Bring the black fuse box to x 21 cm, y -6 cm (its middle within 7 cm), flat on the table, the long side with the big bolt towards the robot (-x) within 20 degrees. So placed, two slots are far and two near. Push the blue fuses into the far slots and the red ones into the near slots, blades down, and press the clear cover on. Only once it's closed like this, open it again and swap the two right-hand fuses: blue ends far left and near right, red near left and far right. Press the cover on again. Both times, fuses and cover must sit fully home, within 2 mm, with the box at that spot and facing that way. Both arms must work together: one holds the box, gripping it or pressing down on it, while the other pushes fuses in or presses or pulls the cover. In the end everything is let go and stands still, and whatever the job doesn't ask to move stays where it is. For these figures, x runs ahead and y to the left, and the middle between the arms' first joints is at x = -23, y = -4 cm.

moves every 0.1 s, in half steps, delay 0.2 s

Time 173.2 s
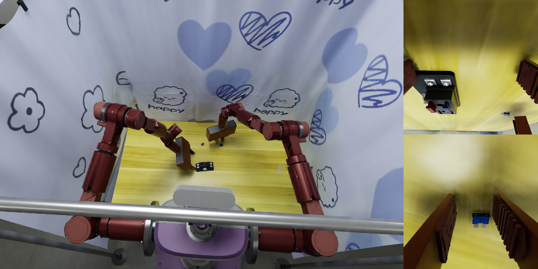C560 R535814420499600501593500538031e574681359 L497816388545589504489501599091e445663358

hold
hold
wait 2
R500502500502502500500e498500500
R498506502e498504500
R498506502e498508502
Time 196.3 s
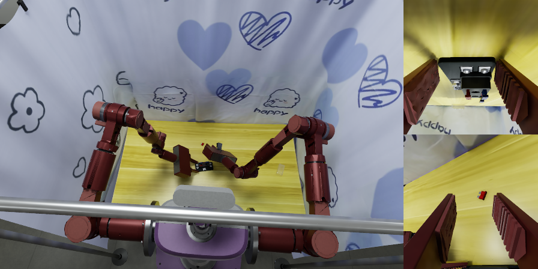C560 R520792402461558572584555501031e595671358 L502815378564577506489501599049e443667362

R560462492477522509500e506412434
R554464491480522507500e504428440
R543472489484518505500e503444448
R530480492488514505500e502462462
R518486495492508502500e503478478
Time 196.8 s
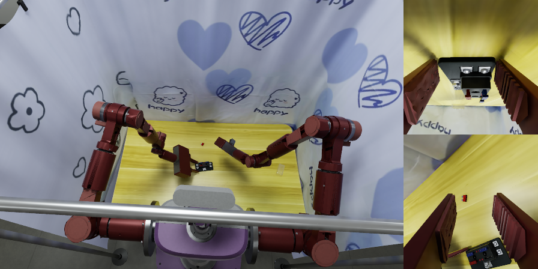C560 R535784400469571563576559471031e597648343 L502815378564577506489501599049e443667362

R506494500e502492492
hold
hold
hold
hold
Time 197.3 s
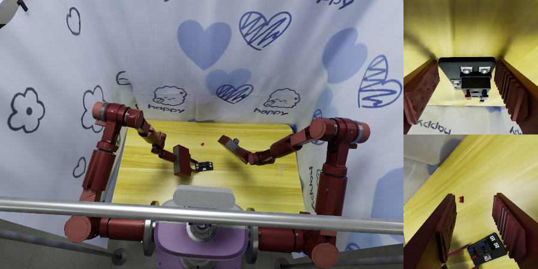C560 R538782399471573561573558465031e597643338 L502815378564577506489501599049e443667362

R498502500e494500500
R494506504498502502500e492502502
R489512509494504504500e490508509
R481518513490506507500e489512513
R475526516487508509500e487516517
R471532518483510511500e483520519
R469534520481510511500e481524521
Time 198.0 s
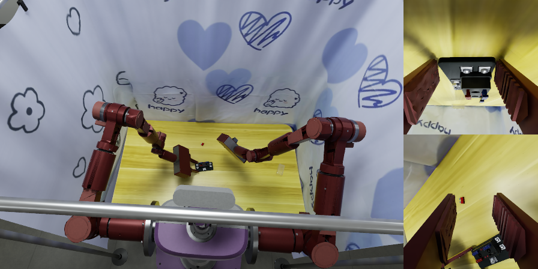C560 R536785401471576559569559458031e595645340 L502815378564577506489501599049e443667362

R465538520479512511500e479528525
R463540520477516511500e475532526
R461542520475518510500e474536528
R461544520472518508500e472540528
R461544518472522508500e472542528
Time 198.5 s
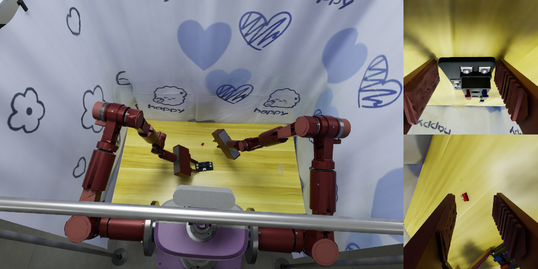C560 R527794407469583547555556438031e590652346 L502815378564577506489501599049e443667362

R463542518472524506500e468544526
R465540516472528504500e470546526
R469536516472530502500e471548524
R471534514474528500500e469548522
R475530514474532498500e469548520
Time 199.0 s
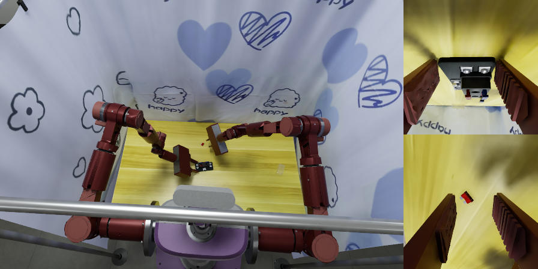C560 R518805412473591531534539414031e582663353 L502815378564577506489501599049e443667362

R479526511476534495500e469548518
R479522509478534493500e471548516
R482520507480534493500e471546514
R488516507484534493500e473542510
R488512505483534491500e474542508
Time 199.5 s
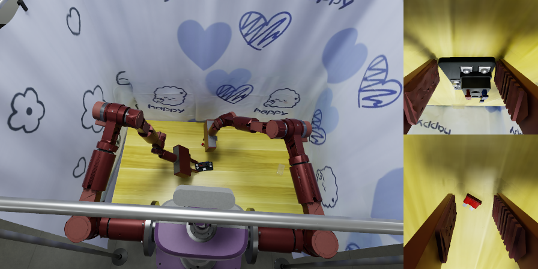C560 R512811416483597516504516401031e575675357 L502815378564577506489501599049e443667362

R490508503485534491500e476540507
R494506500488532493500e478534505
R496502500490528493500e480530503
R496500500492526492500e482528503
R498502498494522492500e484524501
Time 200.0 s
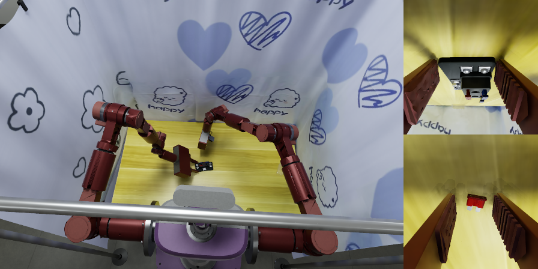C560 R510813417493600506473504404031e569685359 L502815378564577506489501599049e443667362

R498502498494518494500e486520501
R498500498496512496500e490516501
R498500498498506498500e496508500
Re498504500
hold
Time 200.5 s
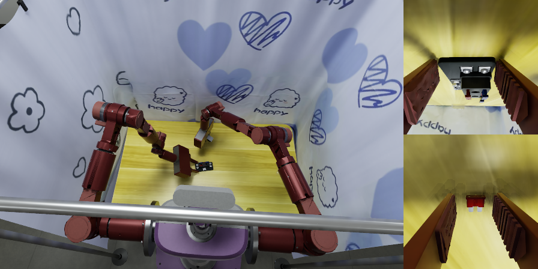C560 R510813417499600501457500410031e565690360 L502815378564577506489501599049e443667362

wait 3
R506506498e500500500
R514520493e504500502
R515522491e504502502
R508510496e502500500
hold
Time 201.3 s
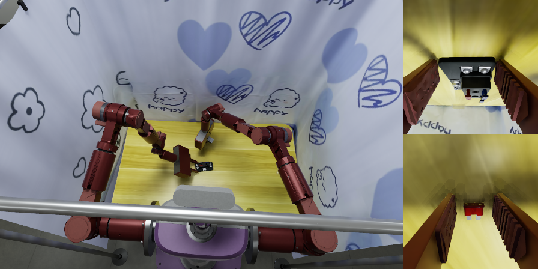C560 R511816415499600500457500410031e566691360 L502815378564577506489501599049e443667362

hold
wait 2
R500500502
R498500504
hold
R500502502
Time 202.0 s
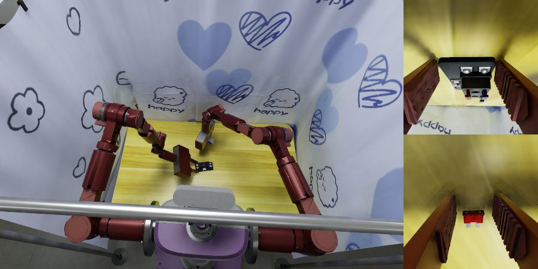C560 R512817415499600501457500410031e566691360 L502815378564577506489501599049e443667362

hold
R500504500
R500504500
R500504500
hold
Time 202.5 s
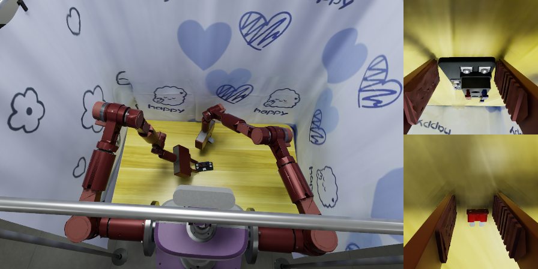C560 R512817416499600501457500410031e566691360 L502815378564577506489501599049e443667362

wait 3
R500498500
R500496498
hold
R500498500500500500469
R500500500500500500469
R500500500500500500483
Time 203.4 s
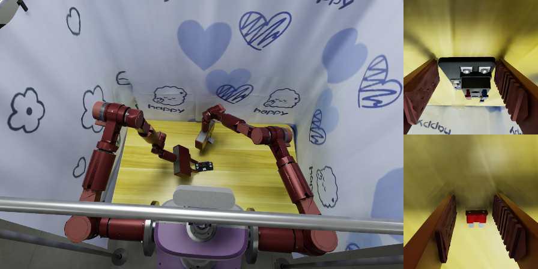C560 R512817416499600501457500410024e566691360 L502815378564577506489501599049e443667362

R500500500500500500483
R500500500500500500483
R500492500
R500484500
R500464500
R500448500
R501434488
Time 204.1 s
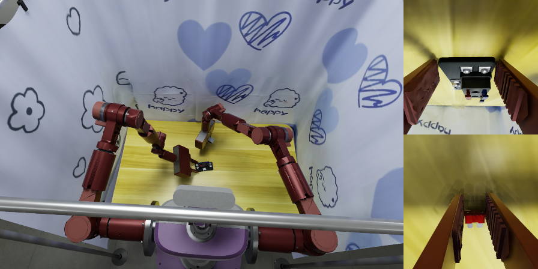C560 R512815416500600500457500410017e566689359 L502815378564577506489501599049e443667362

R502420474
R503450484
R502486498
hold
hold
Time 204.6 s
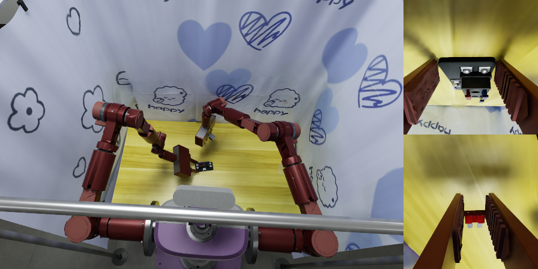C560 R512800412499600501457500410017e568677356 L502815378564577506489501599049e443667362

hold
R498500500e500498500
R494504500502494502490e500498498
R488510501506486506490e502494498
R484514499508480508490e502490496
R478516499511474509490e502490496
R476518499515468511490e502488496
R474518498517466511490e502486494
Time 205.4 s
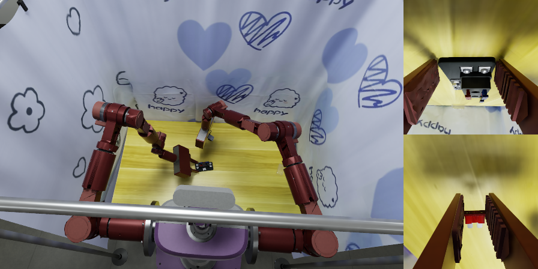C560 R509803412495600505468503405017e568676356 L502815378564577506489501599049e443667362

R472518496519464511490e500486494
R472516496523460511490e502484492
R476512495527458508490e502482492
R480508493529458508490e504482492
R483504491530460506490e503482490
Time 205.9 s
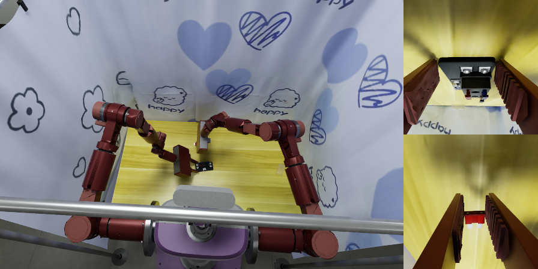C560 R502808411480596519503520402017e569672354 L502815378564577506489501599049e443667362

R490498493532460504490e501480490
R494492492536460502490e501480488
R502488492538464500490e503480490
R509482489540464496490e503480488
R515476491540470494490e505480490
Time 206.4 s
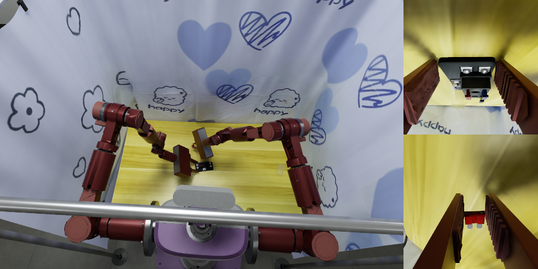C560 R498807409466586537537549421017e569667351 L502815378564577506489501599049e443667362

R523470491540474492490e503480490
R527466490539476490490e503480488
R532464492539478486490e503482488
R536464492537482484490e503484490
R535462490533484484490e501484490
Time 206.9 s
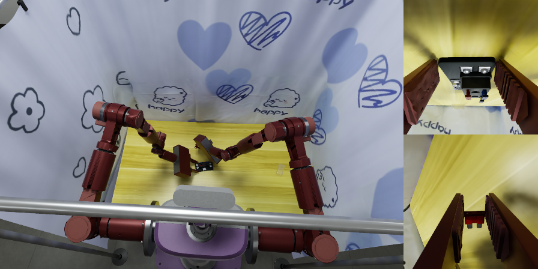C560 R503800406459571557560568458017e570662348 L502815378564577506489501599049e443667362

R533464490529486484490e501486490
R534466492527490486490e502490492
R532468492523492487490e502492494
R524474493519494489490e502492494
R518480495514496493490e500496496
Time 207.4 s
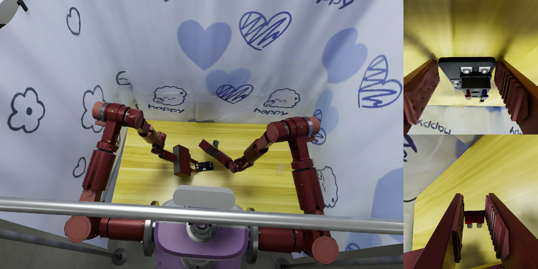C560 R513790404460558571574566487018e571659346 L502815378564577506489501599049e443667362

R510490497508498496490e500498498
R504496500e500500500
hold
hold
hold
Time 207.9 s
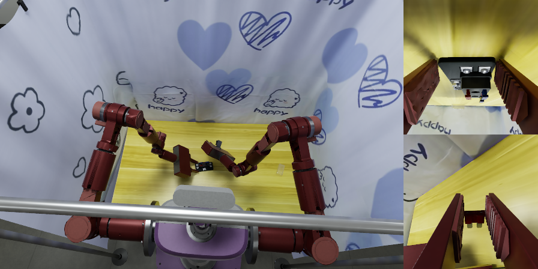C560 R516787403461554575577563495017e571658346 L502815378564577506489501599049e443667362

hold
R498502500e500502502
R492506498504498498490e499514510
R486512497510494495490e497530520
R480520495516492493490e496548530
R475524491517492489490e494562538
R477528485519494487490e496574540
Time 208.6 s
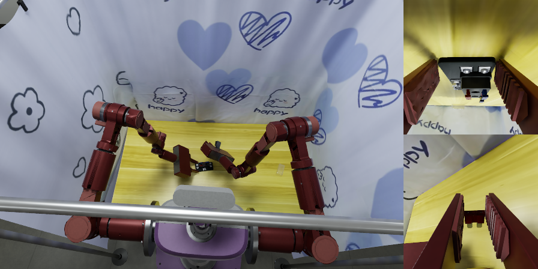C560 R514788403461550577579561501017e570663348 L502815378564577506489501599049e443667362

R481530483523496485490e493586543
R485534477525496482490e490596539
R490532473525498478490e492600535
R498532466525502474490e492604529
R506528464523506475490e491602521
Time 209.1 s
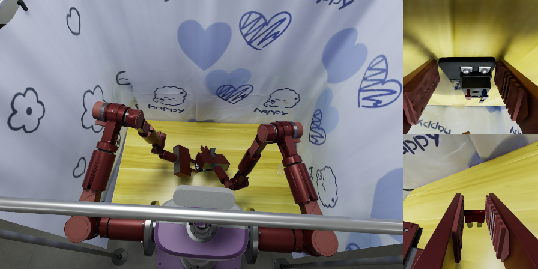C560 R510795399463538585587546517017e569683358 L502815378564577506489501599049e443667362

R510528459520506473490e491602515
R513526457516508471490e492596508
R517522457514510471490e492588502
R518518459512508473490e494578498
R516514463509506477490e496562496
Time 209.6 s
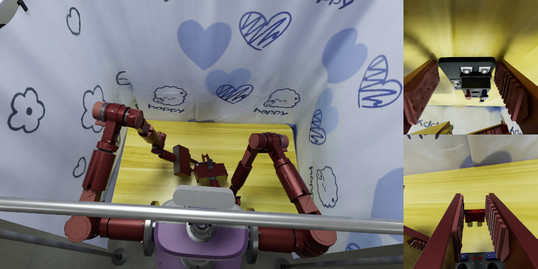C560 R512801390477528593597517519017e567709363 L502815378564577506489501599049e443667362

R512510473505506484490e496544496
R507506484502504492490e498526496
R502504494e500510498
hold
hold
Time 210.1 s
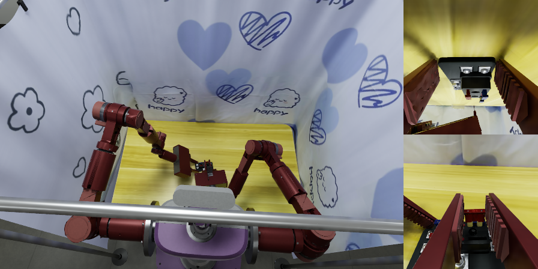C560 R515803383486525596599501515017e566722362 L502815378564577506489501599049e443667362

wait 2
R502502498
hold
R502504498e533534508
R502504498e543544509
R506506498
R504504498
R502504498e524530503
R502504498e532538502
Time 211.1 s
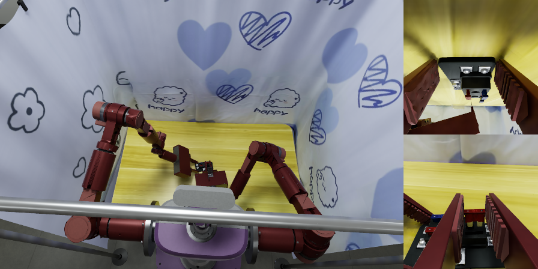C560 R516804382486525596599500514017e571728364 L502815378564577506489501599049e443667362

R506506498
R504506496
R502504498
Re518522501
Re518520501
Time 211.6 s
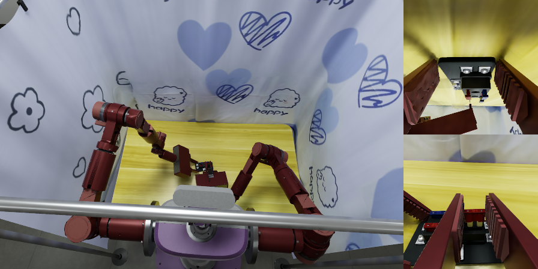C560 R517805382486525596599500514017e575732364 L502815378564577506489501599049e443667362

hold
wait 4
R498500498
R498500496
R500502498
R498504500e518524499
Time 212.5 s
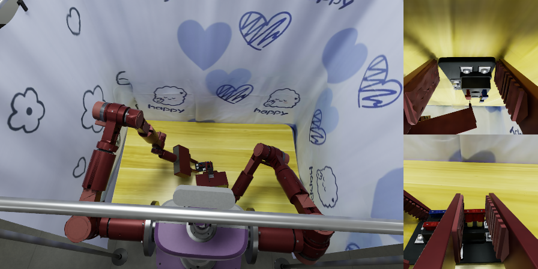C560 R517806382486525596599500514017e578735364 L502815378564577506489501599049e443667362

R498506500e522530499
R502508500
R500506500
hold
Re510514497
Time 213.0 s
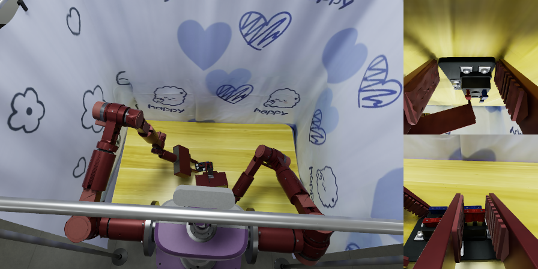C560 R517807382486525596599500514017e580739364 L502815378564577506489501599049e443667362

Re510514497
hold
hold
hold
hold
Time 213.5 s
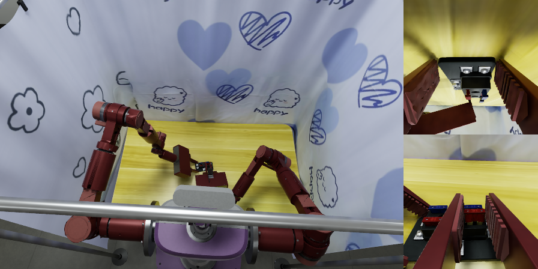C560 R516807382486525596599500514017e582740364 L502815378564577506489501599049e443667362

R498502498
R498504498
R500504500
R500504500e516520497
Re518524497
R502506500
R502506500
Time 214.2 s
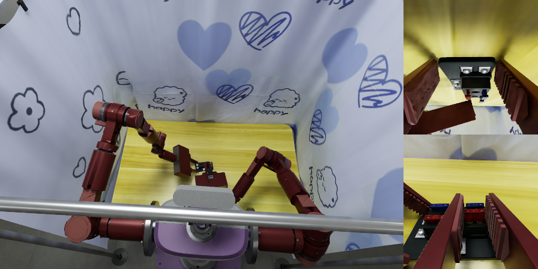C560 R516808382486525596599500514017e583742363 L502815378564577506489501599049e443667362

R500504500
R500504500
R500506500e512518495
R500506500e514520495
R500506500
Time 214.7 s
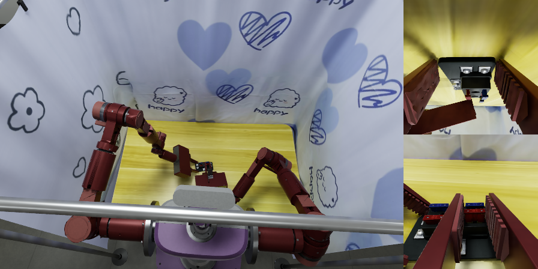C560 R516808382486524596599501514017e584744363 L502815378564577506489501599049e443667362

R500506498
R500508498
R500506500
hold
Re506510498
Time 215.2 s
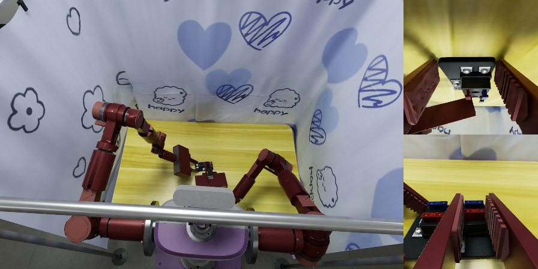C560 R516809382486524596599501514017e585747362 L502815378564577506489501599049e443667362

Re506510498
hold
hold
hold
R500500498
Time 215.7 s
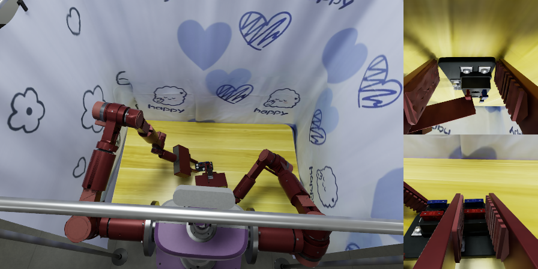C560 R516809382486524596599501514017e586748362 L502815378564577506489501599049e443667362

R500498498
R498500500500500498514
R500500500500500498510
hold
hold
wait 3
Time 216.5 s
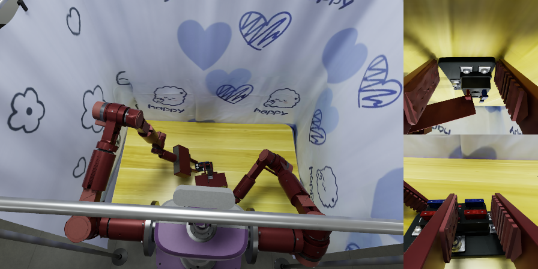C560 R516809382486524596599500514027e586747362 L502815378564577506489501599049e443667362

R500486500
R500474500
R528452500500500500540
R556434499502500502540
R538458502502500500536e535476512
R510488501500500500518
R502500500500500500505
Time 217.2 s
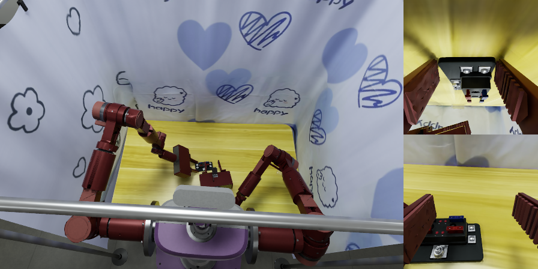C560 R523800381487525596599500514073e591742365 L502815378564577506489501599049e443667362

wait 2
R498498502e500494502
R493496510500494494500e498476506
R487496519499488486500e497450512
R484492527499484478500e491426517
R482488533496480472500e489402517
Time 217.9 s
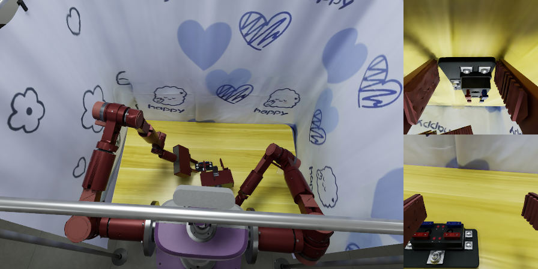C560 R522799382484525595598497517085e592737366 L502815378564577506489501599049e443667362

R488486541496478468500e489380513
R499484544498476462500e486366505
R511482545495476456500e484352493
R525478547495480454500e481344479
R543470548495484452500e478340463
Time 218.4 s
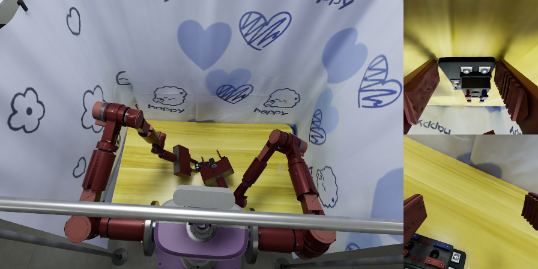C560 R519797392475536590588469537085e589709368 L502815378564577506489501599049e443667362

R559464547495488452500e477340447
R571456542493492454500e476348433
R583448539493496456500e477350417
R590438535494500460500e476362407
R590434525492502464500e478378401
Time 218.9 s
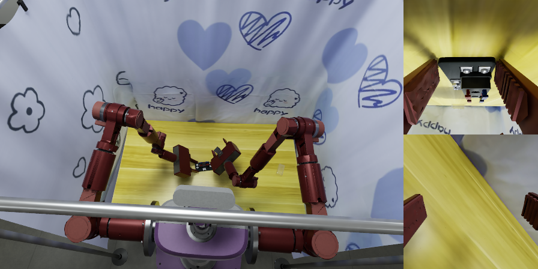C560 R533789403483552584561439550085e584669355 L502815378564577506489501599049e443667362

R587428519492506470500e478392395
R579430511495508478500e480414399
R570432504495508482500e480428403
R560440500495508486500e483444413
R546450499497506490500e486458427
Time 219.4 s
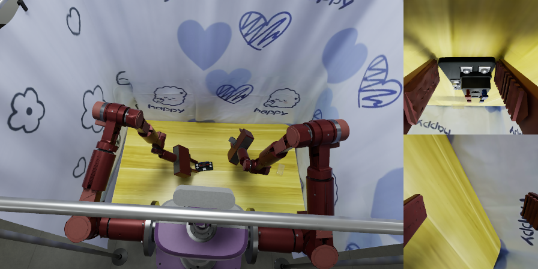C560 R556773407502561579544428554085e578640331 L502815378564577506489501599049e443667362

R534462498498504494500e489472447
R520476497e494484466
R508490500e497494488
hold
hold
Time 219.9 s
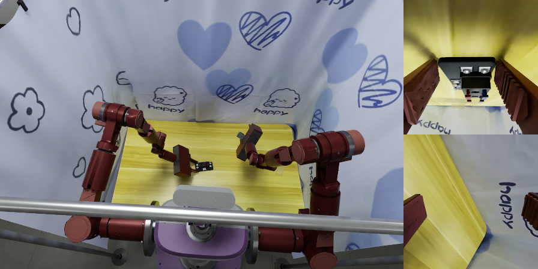C560 R565763406509563577541427554085e575631316 L502815378564577506489501599049e443667362

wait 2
R506506500498502498500e490502499
R528524494492504494500e490506505
R553548487481506489500e495512516
R577568479471508488500e500516526
R594582468465510488500e500522534
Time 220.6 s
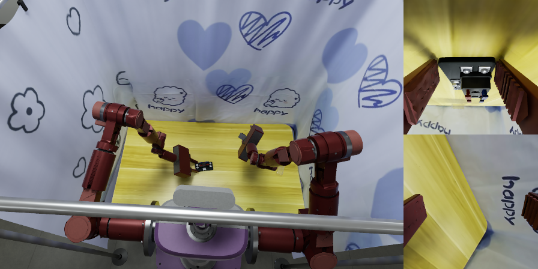C560 R569767405513566574540428557085e574632316 L502815378564577506489501599049e443667362

R604590456459508488500e498526540
R605592444453508491500e499532544
R602588438454508495500e501536548
R594582434456508501500e501540550
R584572433456504507500e501542548
